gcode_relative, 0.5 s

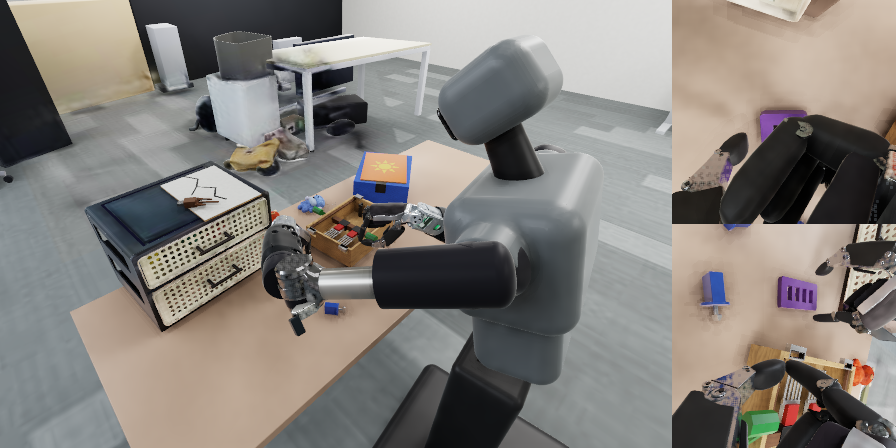R 319 14 107, 54 40 -74, 75 17 64, 0, tips 24 39 154, 9 47 146, -2 34 79, -16 33 80, -26 24 71. L 438 118 30, 0 -1 -100, 19 -98 1, 61, tips -23 2 164, -11 76 149, 2 34 81, 17 33 81, 27 23 72. Camera -56 613 679, 49 -64 -59, -80 -61 0

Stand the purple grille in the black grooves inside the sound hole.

T1 G91 G1 X0.0 Y0.0 Z0.0 A0.0 B0.0 C0.0 S0.0
T2 G91 G1 X-0.3 Y-0.3 Z-7.7 A0.0 B0.0 C0.0 S67.6
T2 M100 (thumb) 0.0 -0.9 0.0
